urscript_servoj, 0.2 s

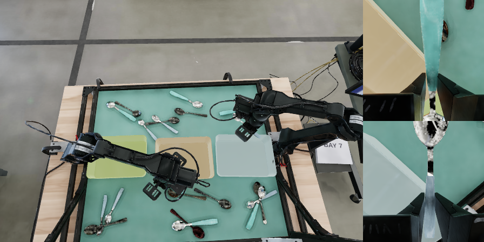R joints -26 68 49 -72 0 23, 70 -310 115, -1 -2 -100, 66 -75 1, 11. L joints -17 126 113 -79 0 25, -123 64 113, 1 4 -100, -74 67 1, 12. Camera -254 4 988, 40 -2 -92, -5 -100 0
servoj([-0.4556, 1.1815, 0.8539, -1.2537, -0.0086, 0.3982]) # right
rq_move(219) # right
servoj([-0.2971, 2.2025, 1.9694, -1.3803, 0.0025, 0.4346]) # left
rq_move(216) # left

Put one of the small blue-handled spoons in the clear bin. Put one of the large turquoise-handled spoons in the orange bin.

servoj([-0.1858, 1.1206, 0.7596, -1.2110, -0.0071, 0.2527]) # right
rq_move(255) # right
servoj([-0.1569, 2.3540, 2.1734, -1.4308, 0.0065, 0.2622]) # left
rq_move(255) # left
